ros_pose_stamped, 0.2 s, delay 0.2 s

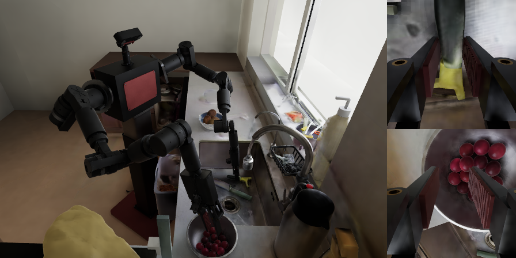R 732 -422 129, 34 -2 -94, -94 0 -34, 31. L 591 132 -192, 16 6 -98, -39 92 -1, 24. Camera 929 -826 824, -46 68 -57, 83 56 0
right_pose: {position: {x: 0.7318, y: -0.4224, z: 0.1292}, orientation: {x: -0.696, y: 0.696, z: -0.130, w: 0.115}}
right_gripper: {position: 0.0313}
left_pose: {position: {x: 0.5914, y: 0.1319, z: -0.1921}, orientation: {x: -0.196, y: 0.977, z: 0.013, w: 0.087}}
left_gripper: {position: 0.0241}

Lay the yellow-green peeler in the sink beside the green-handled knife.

right_pose: {position: {x: 0.7319, y: -0.4224, z: 0.1293}, orientation: {x: -0.696, y: 0.697, z: -0.130, w: 0.116}}
right_gripper: {position: 0.0336}
left_pose: {position: {x: 0.5913, y: 0.1319, z: -0.1991}, orientation: {x: -0.195, y: 0.977, z: 0.013, w: 0.087}}
left_gripper: {position: 0.0373}
